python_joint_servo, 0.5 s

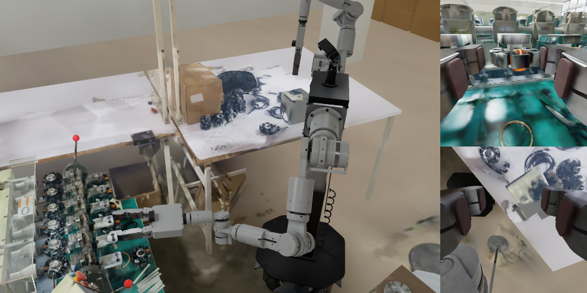R joints 92 41 115 89 -47 109 14, 185 -511 477, 2 -1 -100, -1 -100 1, 101. L joints -87 -52 117 -90 75 48 -116, 777 704 231, 92 39 1, 39 -92 -3, 101. Torso joints 265. Base. Head 20 36. Camera 69 1682 1394, 21 -80 -56, -97 -26 0
right.servo_j([1.597, 0.713, 2.004, 1.554, -0.815, 1.910, 0.252])
right.gripper.move(0.101)
left.servo_j([-1.519, -0.914, 2.044, -1.573, 1.309, 0.846, -2.030])
left.gripper.move(0.101)
torso.move(0.265)
base.move(0.000, 0.000, 0.000)
head.move(0.350, 0.620)

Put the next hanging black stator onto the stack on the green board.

left.servo_j([-1.543, -0.919, 2.047, -1.546, 1.310, 0.830, -2.033])
left.gripper.move(0.071)
base.move(0.000, 0.000, -0.002)
head.move(0.348, 0.620)
